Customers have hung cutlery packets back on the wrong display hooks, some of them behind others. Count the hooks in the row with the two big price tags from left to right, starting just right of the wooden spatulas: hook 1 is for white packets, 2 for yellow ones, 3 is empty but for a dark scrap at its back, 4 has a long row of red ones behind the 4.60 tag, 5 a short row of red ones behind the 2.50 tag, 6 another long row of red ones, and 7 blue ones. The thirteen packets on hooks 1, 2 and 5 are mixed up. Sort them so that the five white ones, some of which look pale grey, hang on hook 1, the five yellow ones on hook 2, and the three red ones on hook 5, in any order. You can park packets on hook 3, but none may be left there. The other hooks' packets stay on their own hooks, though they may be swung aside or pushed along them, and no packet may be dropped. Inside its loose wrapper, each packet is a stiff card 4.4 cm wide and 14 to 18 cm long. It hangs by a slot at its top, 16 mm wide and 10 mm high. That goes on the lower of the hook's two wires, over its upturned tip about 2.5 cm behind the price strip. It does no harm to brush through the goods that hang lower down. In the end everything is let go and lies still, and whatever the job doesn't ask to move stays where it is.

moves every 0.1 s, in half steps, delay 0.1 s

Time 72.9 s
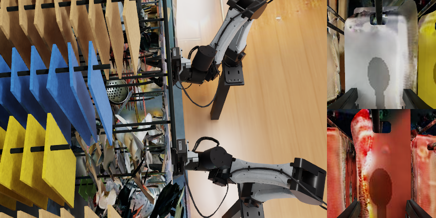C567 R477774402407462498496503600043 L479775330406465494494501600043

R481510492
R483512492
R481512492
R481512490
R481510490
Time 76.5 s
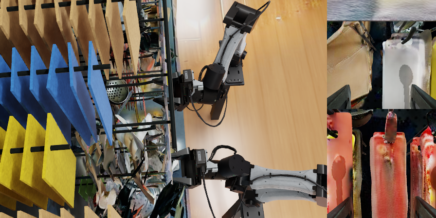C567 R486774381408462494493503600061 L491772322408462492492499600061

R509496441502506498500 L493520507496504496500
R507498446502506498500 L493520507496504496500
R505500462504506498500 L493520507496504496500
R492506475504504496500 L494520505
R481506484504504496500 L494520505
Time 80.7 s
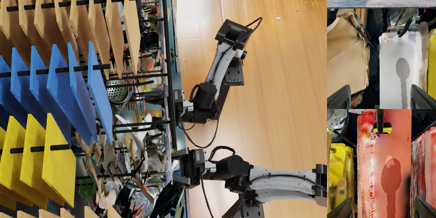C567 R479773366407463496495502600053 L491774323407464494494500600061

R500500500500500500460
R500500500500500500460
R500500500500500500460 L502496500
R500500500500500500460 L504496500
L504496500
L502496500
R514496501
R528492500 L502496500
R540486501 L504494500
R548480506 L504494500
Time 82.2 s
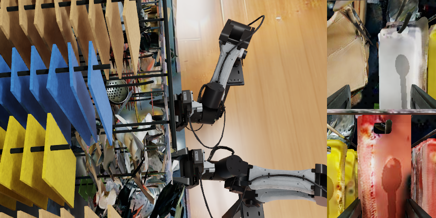C567 R485772365408462495494501600043 L490775323407465494494500600061

R529508541 L502496500
R516508566 L499498516
R511500583492504499490 L497496534
R509490599490502501490 L495494556
R505484609488502503490 L494492566
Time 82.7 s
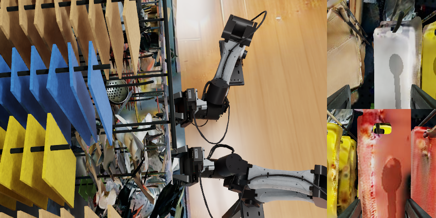C567 R489777369407464493494496600043 L490776325407465495495500600061

R503482603488500503490 L495484556500490504500
R506484597488498505490 L497472554501486508500
R506490593492496503490 L497462556503486510500
R504498595494496503490 L499456562505486512500
R504498571496496502490 L501458538505486510500
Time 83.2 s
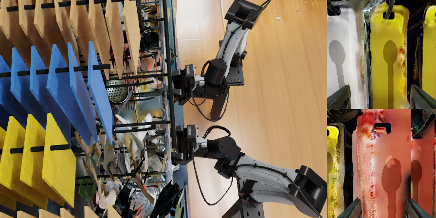C567 R487777391407464497497500600043 L486780345405469500499503600061

R505498561496496502490 L501462538505486510500
R505502555498494502490 L500464546507486509500
R504508567 L494468566505490508500
R505502555 L498474552503492506500
R508498547 L486474541505490506500
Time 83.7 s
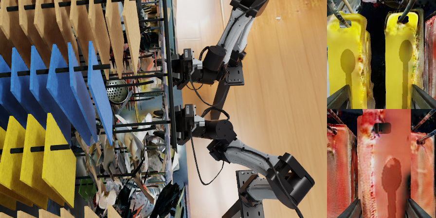C567 R486777405407463498497501600043 L485778359406467499497503600061

R507502539 L476472542505490506500
R505506533 L474474540506492505500
R506502521 L468482525502496502500
R509502509 L464484503
R509504507 L462482497
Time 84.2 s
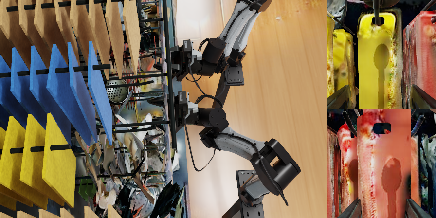C567 R486777410407463497496502600043 L480777367406465495494502600061

R509502509 L460490501
R509500509 L465494507
R509500511 L467494511
R509500511 L475494510
R509500511 L477494510
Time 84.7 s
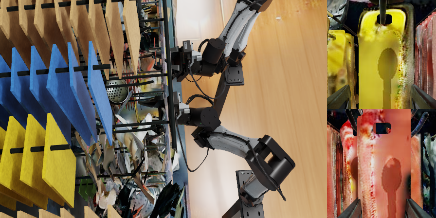C567 R486777410407463496495501600043 L473776365407465493492501600061

R509500511 L479494510
R509500511 L477494510
R509496511 L475496508
R505494508 L477496508
R504496504 L483494509
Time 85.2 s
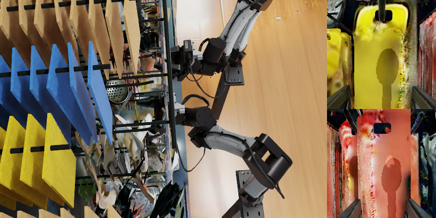C567 R487778411407463496495502600043 L470776365407464493492501600061

L489494509
L493494509
L493494509
L493494507
L493494507
L493494507
L493494507
L493494507
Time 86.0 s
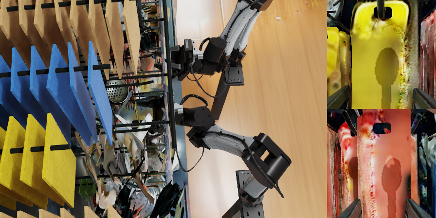C567 R487778411407463496495502600043 L469776365407465494493501600061

L493494507
L495500506
L496502504
hold
hold
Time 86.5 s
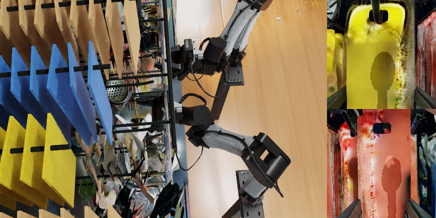C567 R487777411407463496495502600043 L468775366407465495494501600061

hold
hold
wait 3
L500500498500500500460
L500500498500500500460
L502500500500500500460
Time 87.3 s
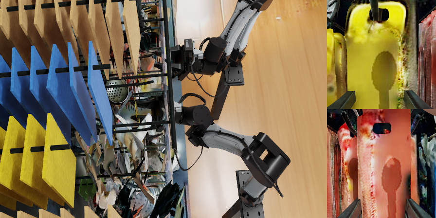C567 R487777411407462496495502600043 L468775366407465495494501600044

L502500500502500500460
L502500500500500500460
L502500500500500500460
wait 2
L518498500
L534498501
L554496501
L571496496
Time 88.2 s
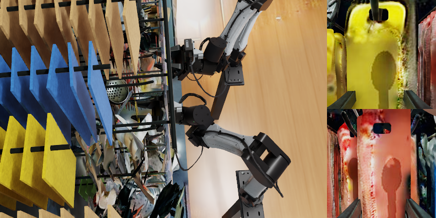C567 R487777411407462496495502600043 L469775366407465495494501600043

L569492494
L559488489500494500490
L551486488500492500490
L547486488500494500490
L545492488500494500490
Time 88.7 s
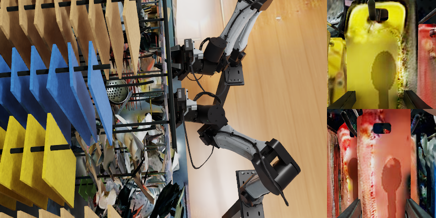C567 R487777411407462496495502600043 L479773368407465496496501600043

L541496488
R499498486 L536502483
R496498472 L532506477
R494490455 L526510458
R493478439 L523514442
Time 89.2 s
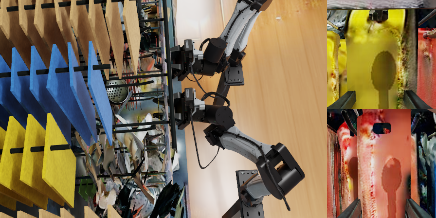C567 R487778410407463497495503600043 L485773367406465496495502600043

R498466450 L518510429
R499466466 L512504427
R500472478 L509500441
R498484482 L507504466
R493492483 L504508478498506500490
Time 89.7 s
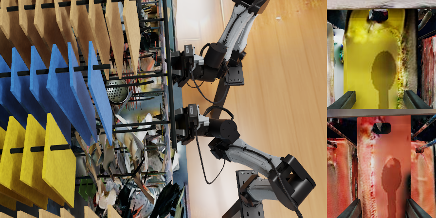C567 R487773403408462497495505600043 L487773354407464491491500600043

R491498485506502499490 L504512482496506498490
R489500485506500499490 L504510476
R489500485506500499490 L506504478
R489500487506500499490 L507504485
R487500487 L501508490
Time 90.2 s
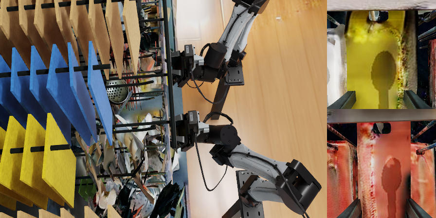C567 R487773403408462497495505600043 L487773350407464492492500600043

R483498486 L499512490
R483498486 L495510490
R485498487 L495508492
R489500485 L498506496
R489498483 L500506498
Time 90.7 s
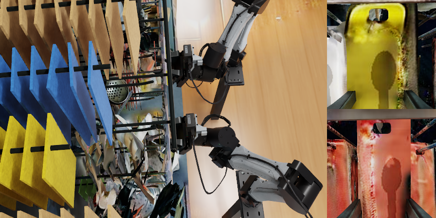C567 R486773403407462498496504600043 L485773348407464493492501600043

R489498483 L502506500
R489498485 L502506498
R489498485 L502506498
R491498485 L502506498
R491498485 L504506498
R491498485 L502506498
R491498485 L502506498
R491498485 L502506498
R491498485 L502506498
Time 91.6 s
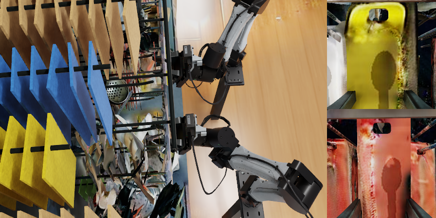C567 R486773403407463498496503600043 L485773348407464494493501600043

R495500490 L502506498
R497500494 L502506498
L504506498
L502506498
L502504498
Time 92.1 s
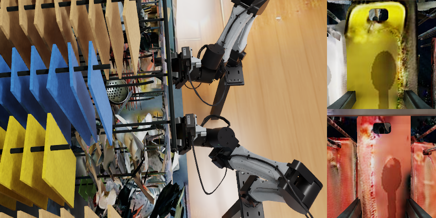C567 R485773401407463496495502600043 L485774348407465494493501600043

L502500498
L502500498
L502500498
L502500496
L502502498
L504502498
L504502498
L504500498
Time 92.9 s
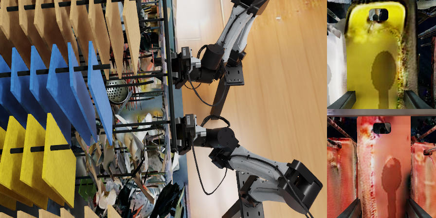C567 R485772401407462496495502600043 L485774348407465494493501600043

L504500498
L504498498
R498500502 L500498498
R494502499 L498498496
R492502499 L494498495
R492502499 L492498495
R490504499 L490498499
R488506499 L490498499
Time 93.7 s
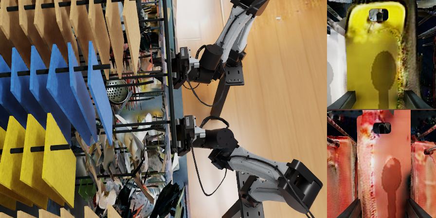C567 R483773401407463496495502600043 L484774347407465494493501600043

R490506497 L494496501
R490508497 L492494501
R490510497 L490498501
R490510499 L488498501
R488510499 L484502499
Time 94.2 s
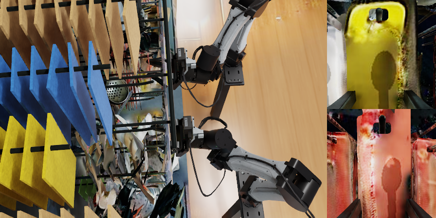C567 R481774401407462496495502600043 L483775347407464495494501600043

R486510499 L480508498
R486508499 L478510498
R486506499 L476512498498496496490
R486504499 L474514498499496494490
R486502499 L478512500499498494490
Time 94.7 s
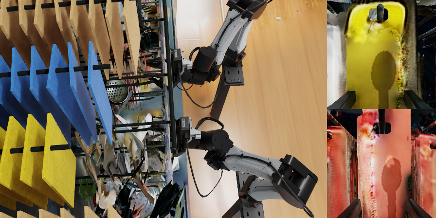C567 R478775401407462496495502600043 L481775347407462495494500600043

R490500499 L478510500
R496500498 L478508500
L478506502
L484504503
L490500503
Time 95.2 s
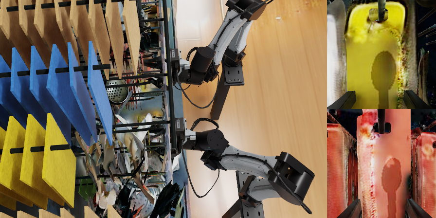C567 R477775401407462496495502600043 L477776346407464494494500600043

L494500503
L494500503
L494500503
L494500503
L494500503
L494500503
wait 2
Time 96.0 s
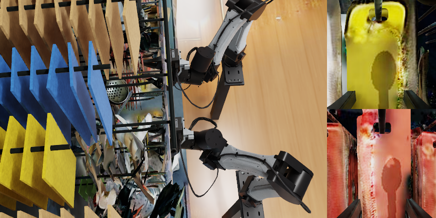C567 R477775401407463496495502600043 L477776346407465494494501600043

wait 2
R502500500500500500520 L500498500500500500520
R500500500500500500520 L500498500500500500520
R500500500500500500518 L500498498500500500518
L502496498
L502494498
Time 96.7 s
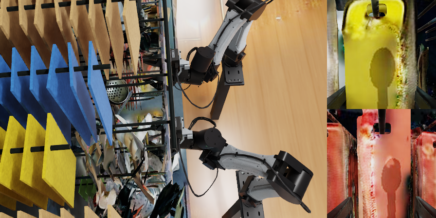C567 R477775401407463496495502600061 L476777347406466495494502600061

L504492496
R516500501 L520492498
R532500503 L536492499
R546500506 L554490501
R555500513 L564492498
R552496521 L559496495
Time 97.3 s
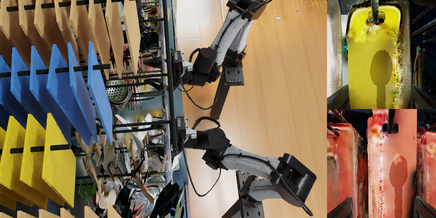C567 R480775399407463494493502600061 L480776348406465496495501600061

R546496526498508500500 L547504492500494502500
R534498525498508500500 L535508491498492500500
R530502523500508500500 L531508491498494500500
R526502522500506500500 L531500489500494502500
R526502520 L531498489
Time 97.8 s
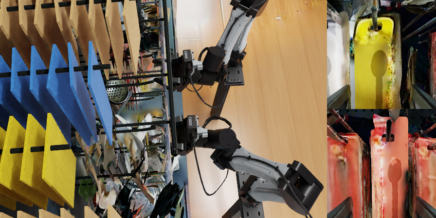C567 R486775399407463495493502600061 L487776348406465495495500600061

R526500520 L529500492
R527498518 L529504492
R523502518 L527502492
R517502517 L521500490
R512502519 L515500489
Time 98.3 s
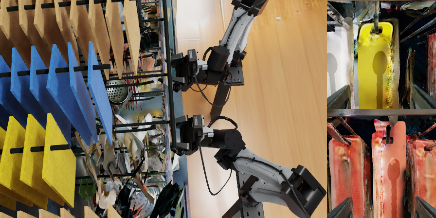C567 R490775400407462495493503600061 L490776348406465495495500600061

R511502517 L511502489
R511502517 L511502491
R511504515 L511502491
R509504515 L511502491
R509504515 L511502491
R509504515 L511502491
R509504515 L511500493
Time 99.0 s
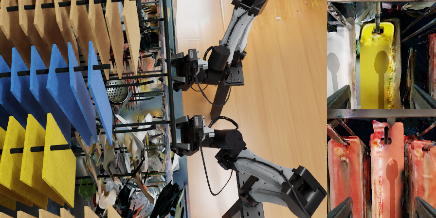C567 R490774400407462495494503600061 L491776348406465494494501600061

R509504515 L508496497
R507502513 L504496498
R507500509 L504498498
R507502509
R505500506
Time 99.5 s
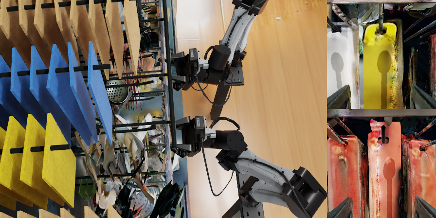C567 R491775401407463496495503600061 L492776347407465493493501600061

R503502506
R503502506
R503502506
R503502506
R504500504
R503500506
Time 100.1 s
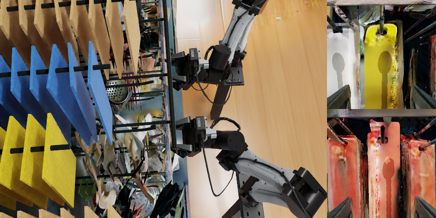C567 R491775401407463496495503600061 L492776347407464493493500600061

R502500504
hold
hold
hold
hold
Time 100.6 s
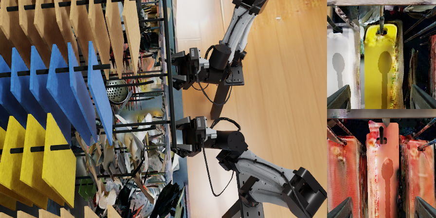C567 R491775402407462496495503600061 L492776347407464493493500600061

hold
hold
hold
hold
hold
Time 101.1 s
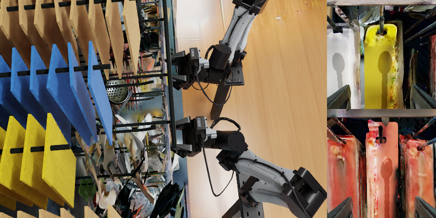C567 R491775402407463496495502600061 L492776347407464493493500600061

hold
hold
hold
hold
hold
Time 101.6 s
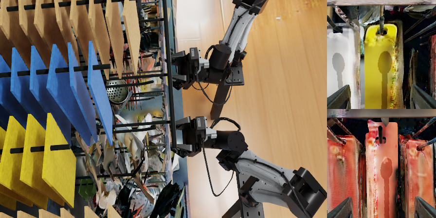C567 R491775402407463497495502600061 L492776347407464493493500600061

done
